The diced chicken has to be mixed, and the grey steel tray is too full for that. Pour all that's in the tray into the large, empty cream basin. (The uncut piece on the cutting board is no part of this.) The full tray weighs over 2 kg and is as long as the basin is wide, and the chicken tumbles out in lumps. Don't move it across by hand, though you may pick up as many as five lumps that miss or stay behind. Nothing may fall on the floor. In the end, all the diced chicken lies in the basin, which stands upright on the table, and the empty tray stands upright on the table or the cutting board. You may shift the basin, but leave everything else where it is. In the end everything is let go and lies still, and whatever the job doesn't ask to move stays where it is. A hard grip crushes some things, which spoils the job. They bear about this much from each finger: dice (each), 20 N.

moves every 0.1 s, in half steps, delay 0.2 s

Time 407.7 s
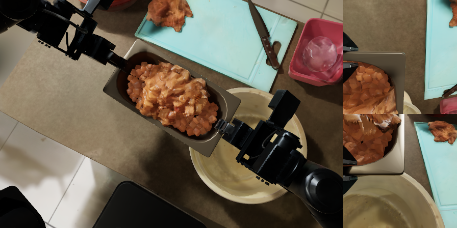C575 R533674286471585545577548459016e594640192 L470673328553584492569451447017e385608288

R563480479504510500490 L579484496503508496490
R563480479506508499490 L578484494504506495490
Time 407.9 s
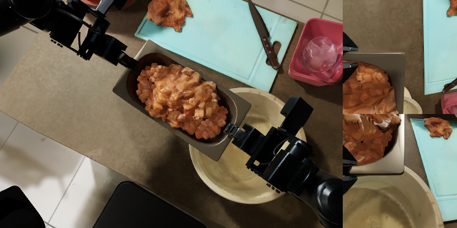C575 R539674283473585546576548456016e596639187 L478673327553584490567451444017e390607291

R563480479506508499490e510492445 L578484494504506494490
R562482477506510499490e508492446 L578484494502508495490
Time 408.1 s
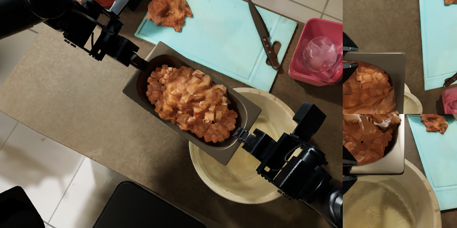C575 R545674280474584547575548455016e598637181 L485673326553584489565451442017e395606293

R561484478506510499490 L579486496503508496490
R563484479507510496490 L579486496504508495490
